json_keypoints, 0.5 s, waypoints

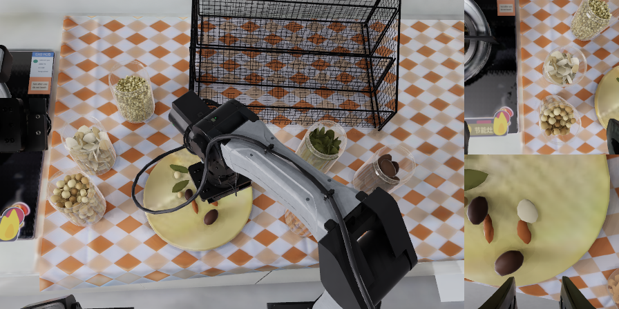R 237 -40 100, -4 -4 -100, 38 -92 2, 34. L 275 270 298, 44 -2 -90, 0 -100 2, 98. Camera -2 6 878, 37 -8 -93, -3 -100 7
{"right": {"points": [242.3, -34.8, 219.4, 227.0, -15.0, 99.0, 247.6, -64.4, 100.2]}, "left": {"points": [222.3, 272.6, 406.0, 275.2, 211.3, 299.5, 275.2, 329.5, 297.0]}}

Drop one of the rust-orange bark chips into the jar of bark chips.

{"right": {"points": [240.8, -22.0, 191.8, 230.2, 1.9, 71.8, 248.1, -47.2, 71.8]}, "left": {"points": [222.3, 272.6, 406.0, 275.2, 211.3, 299.6, 275.2, 329.5, 297.1]}}
